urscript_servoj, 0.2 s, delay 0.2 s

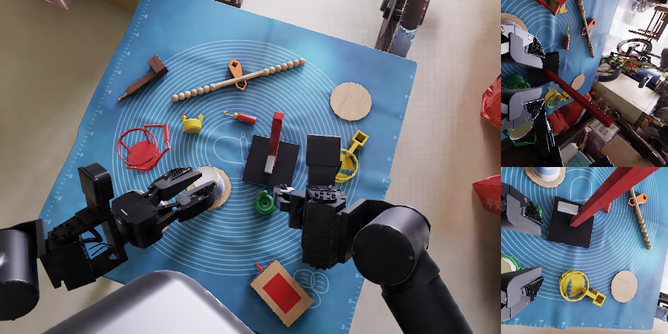R joints -28 -23 54 -102 -86 52 -62, 385 -1 97, 41 17 -90, 38 -93 0, 50. L joints 8 67 -65 -116 63 -38 19, 306 172 162, 83 -40 -40, -19 -86 47, 31. Camera 165 10 941, 25 12 -96, 43 -90 0
servoj([-0.4942, -0.4078, 0.9500, -1.7736, -1.4924, 0.9158, -1.0805]) # right
rq_move(102) # right
servoj([0.1389, 1.1760, -1.1393, -2.0265, 1.0940, -0.6702, 0.3312]) # left
rq_move(160) # left

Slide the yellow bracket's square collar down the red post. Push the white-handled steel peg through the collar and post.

servoj([-0.5141, -0.2769, 0.8307, -1.5061, -1.4577, 0.7054, -1.1624]) # right
rq_move(169) # right
servoj([0.1514, 0.7715, -1.0368, -1.8600, 1.2029, -0.6538, 0.3479]) # left
rq_move(162) # left
